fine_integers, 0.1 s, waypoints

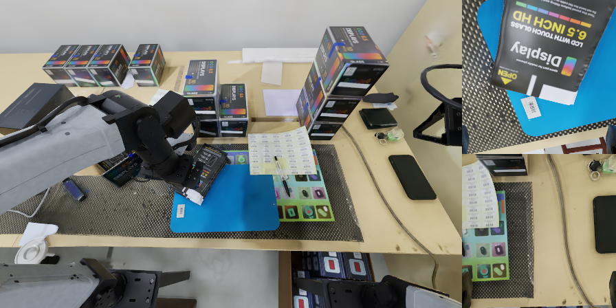R 274 -358 297, 44 1 -90, -1 -100 -1, 98. L 246 164 122, 3 -3 -100, -20 -98 3, 96. Camera 61 11 560, 52 4 -85, 4 -100 -2
27395,-35761,29734,-30534,125,-7076,9812,24620,16444,12214,30940,-3193,504,9585

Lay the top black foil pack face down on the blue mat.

27390,-35751,29741,-30530,122,-7079,9820,27097,15640,11149,30177,-6612,-105,9820
